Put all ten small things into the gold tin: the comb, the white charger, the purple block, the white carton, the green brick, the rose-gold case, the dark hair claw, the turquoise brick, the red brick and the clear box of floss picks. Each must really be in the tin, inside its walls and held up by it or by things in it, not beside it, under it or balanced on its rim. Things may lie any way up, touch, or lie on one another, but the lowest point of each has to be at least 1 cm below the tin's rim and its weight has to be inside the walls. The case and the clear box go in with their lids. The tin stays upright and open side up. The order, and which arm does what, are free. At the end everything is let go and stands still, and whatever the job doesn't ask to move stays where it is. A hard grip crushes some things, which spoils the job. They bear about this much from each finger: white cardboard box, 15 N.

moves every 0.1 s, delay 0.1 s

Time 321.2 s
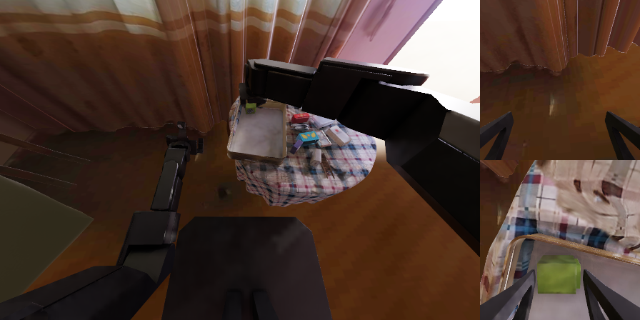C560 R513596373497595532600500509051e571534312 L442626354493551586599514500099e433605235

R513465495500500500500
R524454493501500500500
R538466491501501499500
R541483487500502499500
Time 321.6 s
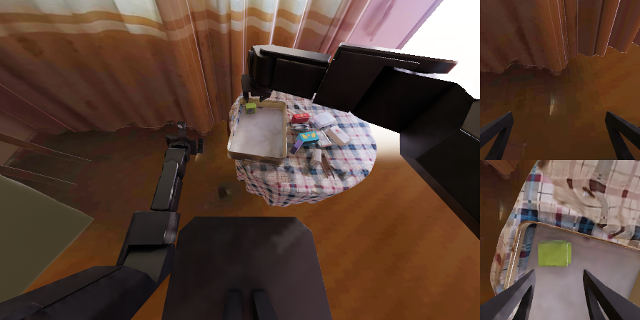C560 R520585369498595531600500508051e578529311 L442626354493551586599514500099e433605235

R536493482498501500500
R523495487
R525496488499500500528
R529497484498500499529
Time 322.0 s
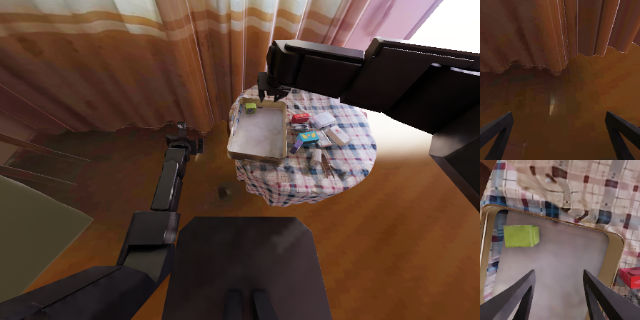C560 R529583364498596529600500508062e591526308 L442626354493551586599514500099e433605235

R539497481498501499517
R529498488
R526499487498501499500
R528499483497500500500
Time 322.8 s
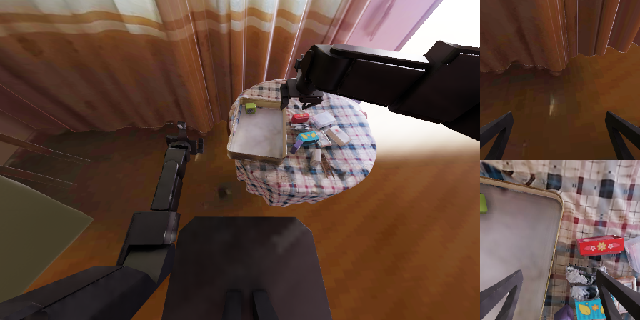C560 R550585352498597523600501505078e609524298 L442626354493551586599514500099e433605235

R525496490
R524497492
R516497493
R511501494499500499500
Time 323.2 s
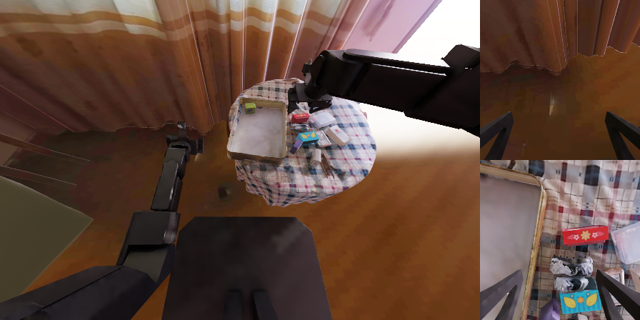C560 R556584349499597523600500504078e613523295 L442626354493551586599514500099e433605235

R510504495
R512505495
R513505495
R511507494498501499500
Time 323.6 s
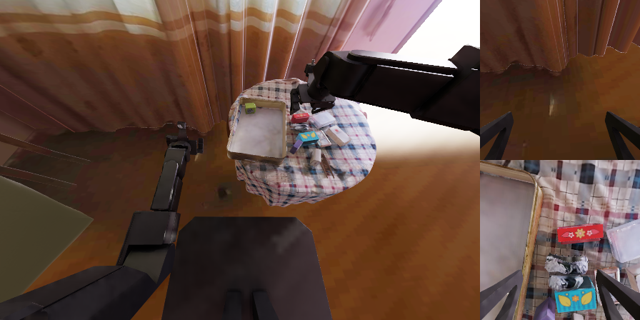C560 R558585349499597524600500504078e615523293 L442626354493551586599514500099e433605235

R510509493497501500500
R510509493
R510507495
R508503496
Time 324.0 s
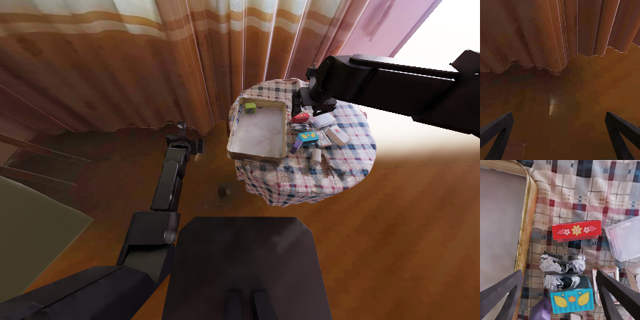C560 R560587348499598522600500504078e616524292 L442626354493551586599514500099e433605235

R505501497
R505502497
R505501497
R505501497
R504501498
R502501499
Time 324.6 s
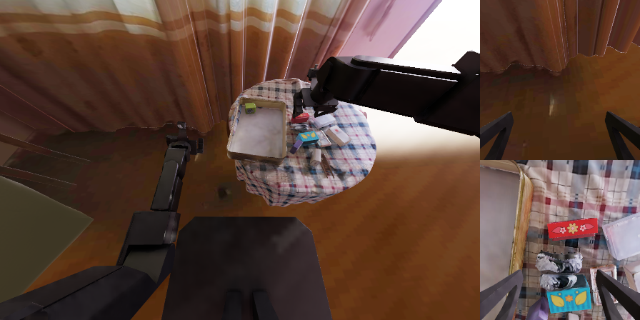C560 R561587347499598522600500504078e617524292 L442626354493551586599514500099e433605235

hold
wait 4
R500510499
R501518499
R501521497
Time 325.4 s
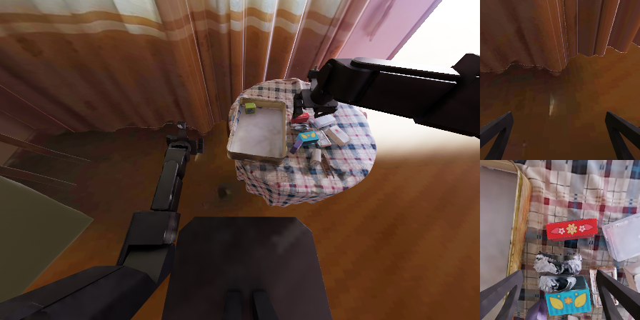C560 R561589347499598522600500504078e617525291 L442626354493551586599514500099e433605235

R501516499
R501512503
R500511503
R499510502
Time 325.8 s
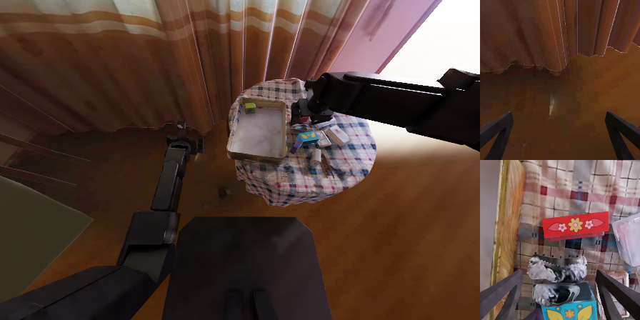C560 R561596346499598521600501504078e617529291 L442626354493551586599514500099e433605235

R498508503
R498506503
R498506503
R497507503
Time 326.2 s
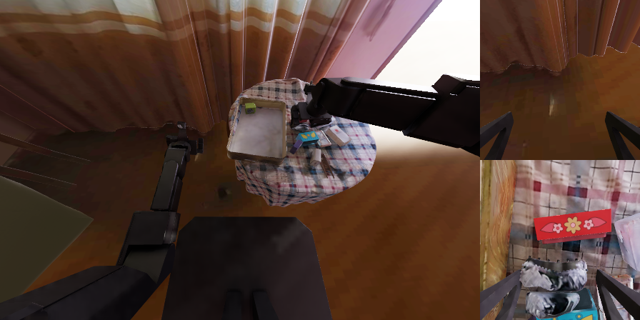C560 R562599345499598521600500504078e617530291 L442626354493551586599514500099e433605235

R497507502
R496504502
R495501503
R495500504
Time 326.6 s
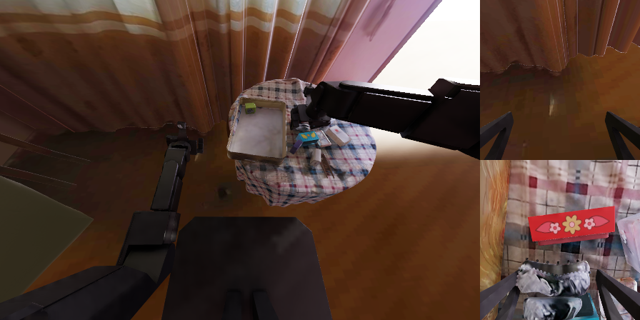C560 R562600345499598520600500503078e617531291 L442626354493551586599514500099e433605235

R495500504
R495499503
R496499502
R498499501
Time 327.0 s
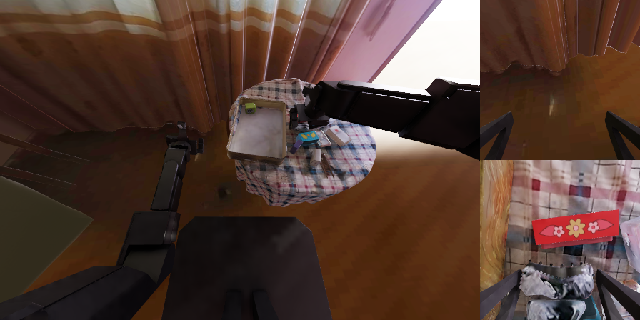C560 R562601346499598520600500504078e617532291 L442626354493551586599514500099e433605235

hold
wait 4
R500500500500500499469
R500500500500500499469
R500499500500500500480
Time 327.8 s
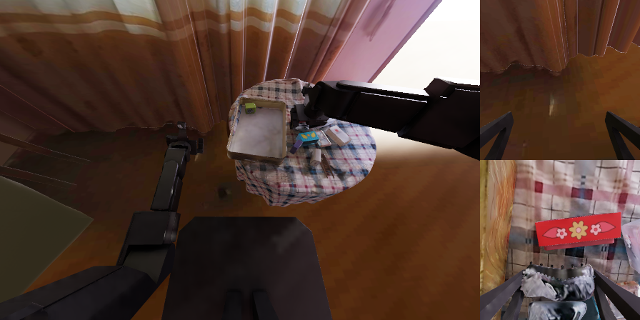C560 R561600346499598521600500504068e616532291 L442626354493551586599514500099e433605235

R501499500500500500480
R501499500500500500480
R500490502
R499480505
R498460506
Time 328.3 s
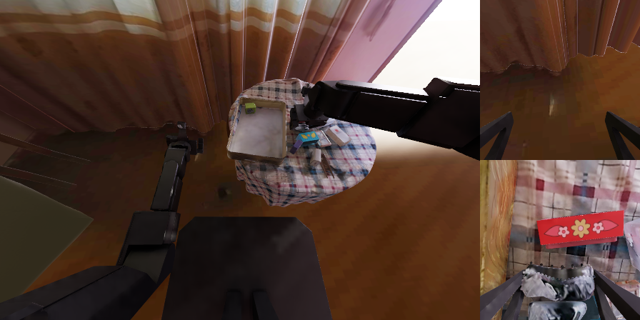C560 R561600345499598519600500504068e616529292 L442626354493551586599514500099e433605235

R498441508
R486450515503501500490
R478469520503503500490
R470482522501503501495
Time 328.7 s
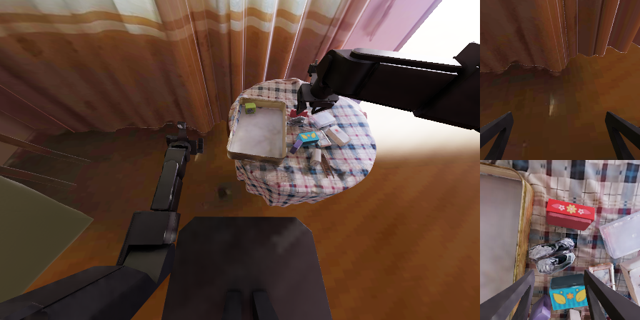C560 R559584349501598521600499501048e615522294 L442626354493551586599514500099e433605235

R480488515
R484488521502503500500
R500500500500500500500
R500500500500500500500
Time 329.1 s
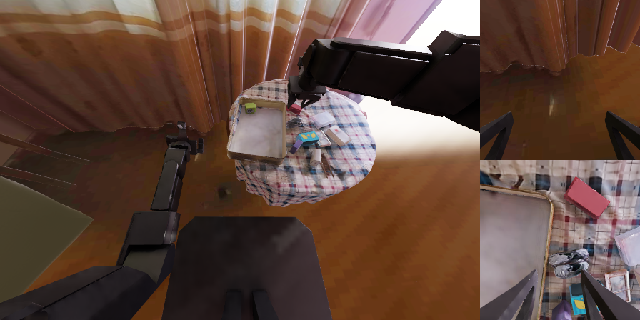C560 R551582355501598520600500498046e607521300 L442626354493551586599514500099e433605235

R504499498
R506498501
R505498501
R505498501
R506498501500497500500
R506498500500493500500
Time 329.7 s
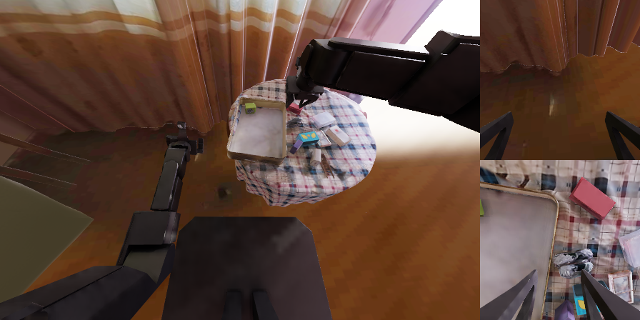C560 R549582354500598520600500502046e607521300 L442626354493551586599514500099e433605235

R510499500500491500514
R511499500500489499514
R511498500501486499508
R511496501501484500500
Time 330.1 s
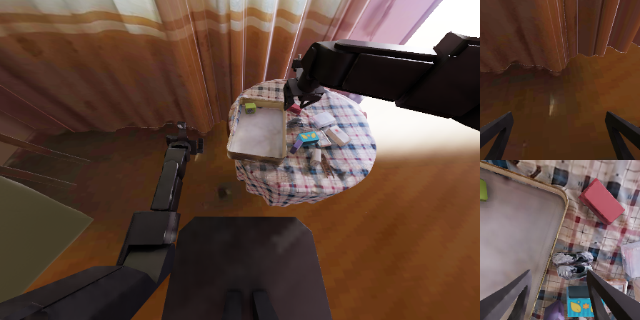C560 R550584353495598518597501522059e610520298 L442626354493551586599514500099e433605235

R513494502501484500500e513484490
R514493504502484499500e511483491
R514493504502484499500
R513495504502484499500
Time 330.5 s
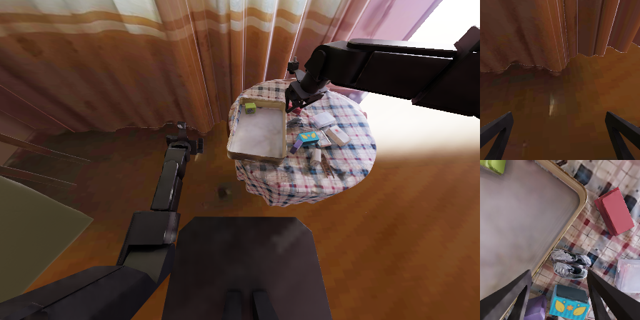C560 R551583352490598516589502546059e613517295 L442626354493551586599514500099e433605235

R515496504501484499500
R513494504501484499500
R514494506502485499500
R514494505502485500500
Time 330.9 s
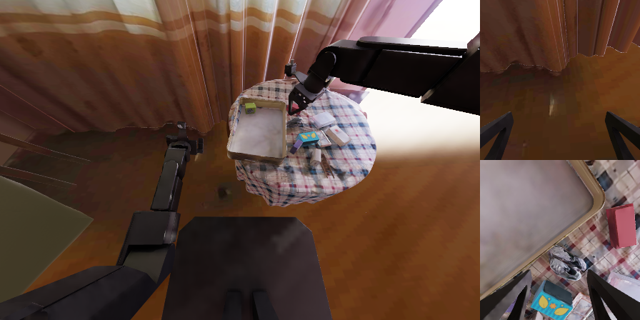C560 R552583351485598512570502572059e615516294 L442626354493551586599514500099e433605235

R514495505502485500500
R514495506502484499500
R513495506502484499500
R512495506502485499500
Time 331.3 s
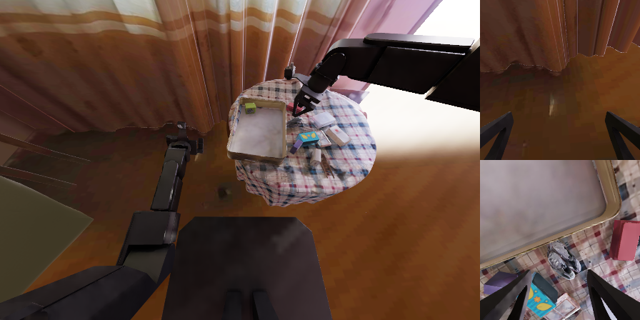C560 R554584351481598508547502588059e616515293 L442626354493551586599514500099e433605235

R510496506502484500500
R508497506502483500500
R506498506501484499500
R501497506501483499500
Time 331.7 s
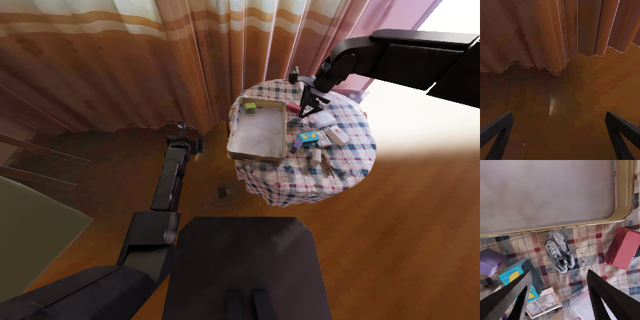C560 R558584350479598504525502597059e615515294 L442626354493551586599514500099e433605235

R499497506502482500500
R501497507502482500500
R501496507501486500500
R498495507502489501500
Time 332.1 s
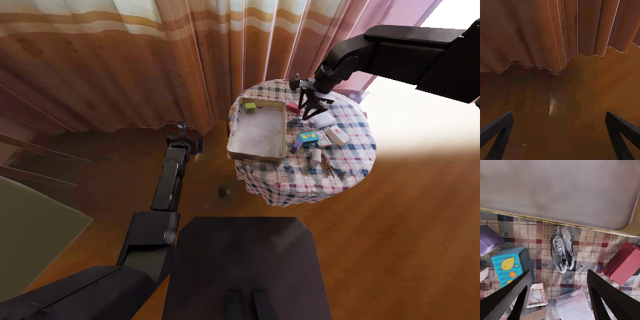C560 R559586350480598497496502600059e611515297 L442626354493551586599514500099e433605235

R496495506502491501500
R496496504501492501500
R497498504501492500500
R495498503500494502500
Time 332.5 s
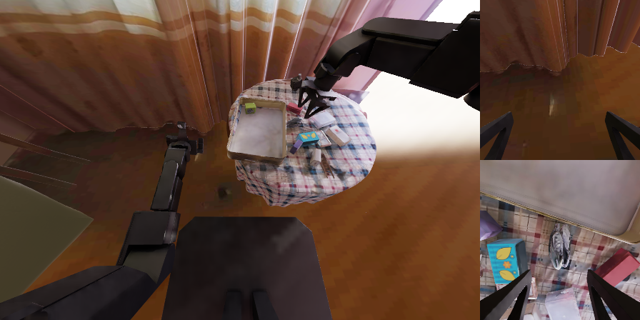C560 R559585351481598496484501599059e609515298 L442626354493551586599514500099e433605235

R496500502500497501500
R496502501
R496502500
R496501500
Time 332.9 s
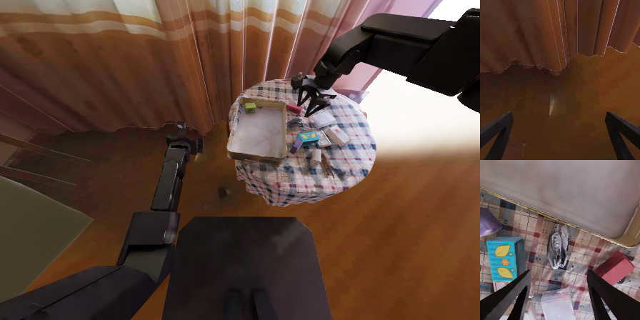C560 R559585351480598496480500598059e608515299 L442626354493551586599514500099e433605235

R496501500
R497501500
hold
hold
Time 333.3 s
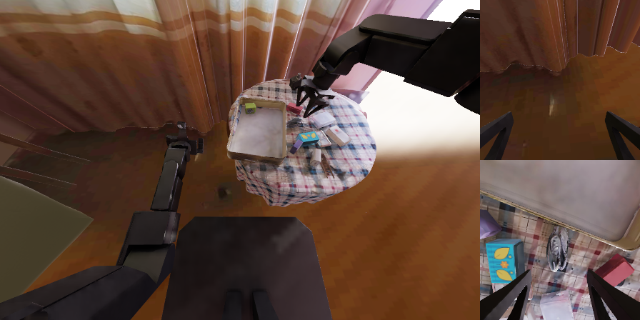C560 R558585351480598495480500598059e608516299 L442626354493551586599514500099e433605235

hold
hold
R498502498500502500500
R495504495500505500500
R496512492499503501500
